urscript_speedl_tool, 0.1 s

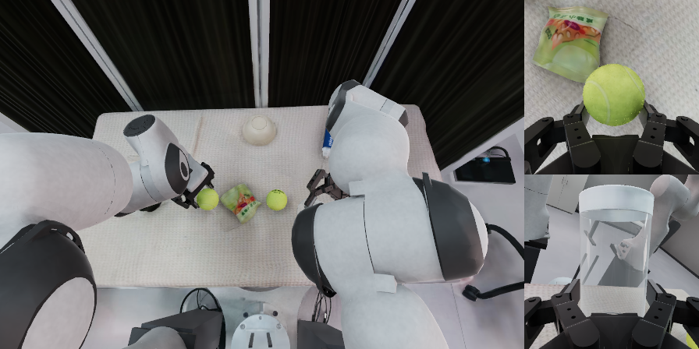R 153 699 183, -55 21 -81, -78 -47 41, 72. L -172 803 266, 22 97 -14, -59 2 -81, 56. Camera 858, 1 92 38, 100 -1 0

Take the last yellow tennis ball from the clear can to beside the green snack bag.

speedl(in_tool([-0.073, -0.030, -0.013, -0.48, 0.09, 0.53]), a=5) # right
rq_move(159) # right
speedl(in_tool([0.004, -0.001, 0.000, -0.04, 0.04, -0.01]), a=5) # left
rq_move(206) # left
